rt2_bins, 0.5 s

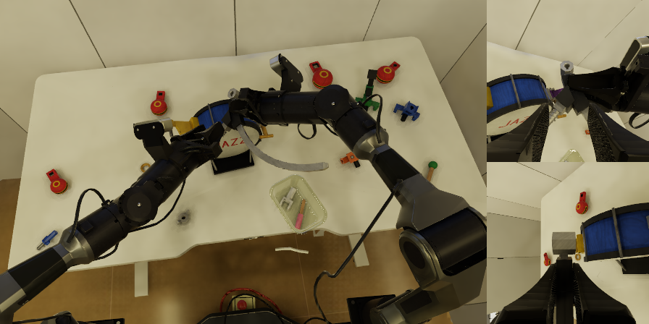R 407 -32 254, 41 73 -54, 3 -61 -80, 15. L 344 27 278, 78 -54 -31, -29 -75 60, 39. Camera -7 -15 868, 43 -3 -90, -7 -100 -1

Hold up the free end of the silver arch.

0 122 139 145 155 175 115 255 112 157 132 89 113 186 155
